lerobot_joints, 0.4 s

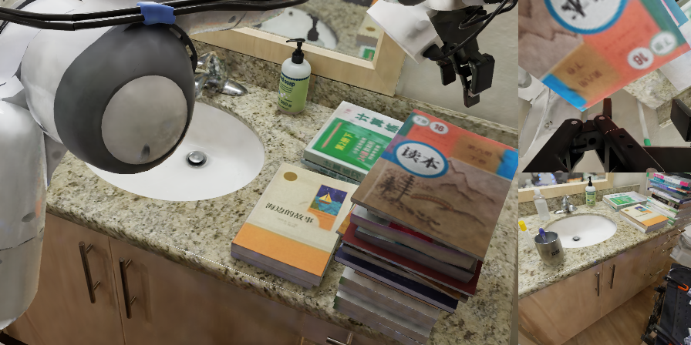R joints -31 23 -28 -79 -1 119 21, 623 413 336, 37 2 -93, -21 98 -6, 60. Camera 210 -266 813, 13 72 -68, 99 -10 8
{"j1.pos": -31.0, "j2.pos": 22.5, "j3.pos": -27.9, "j4.pos": -79.1, "j5.pos": -0.7, "j6.pos": 118.7, "j7.pos": 20.7, "grip.pos": 68}

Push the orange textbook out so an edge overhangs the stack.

{"j1.pos": -36.7, "j2.pos": 31.1, "j3.pos": -28.1, "j4.pos": -69.7, "j5.pos": 2.9, "j6.pos": 117.4, "j7.pos": 17.8, "grip.pos": 68}
